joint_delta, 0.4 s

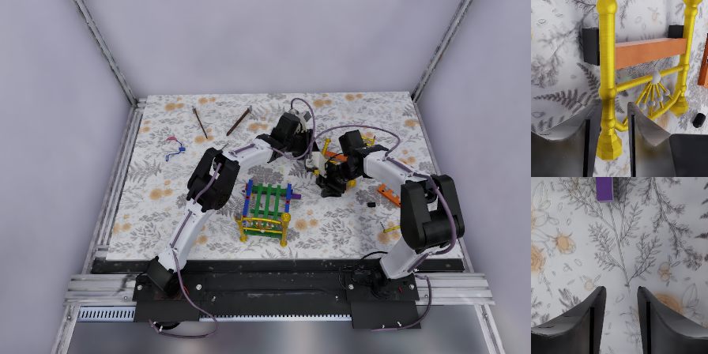R joints 14 95 59 -39 -34 -61, 293 -161 59, 8 60 -80, 99 -16 -2, 26. L joints -39 144 111 -3 25 -40, 442 -158 41, 32 -79 -53, -35 -62 70, 21. Camera -180 10 949, 51 2 -86, 0 -100 -2

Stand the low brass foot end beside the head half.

R500500500500500500501 L495521516492497497499
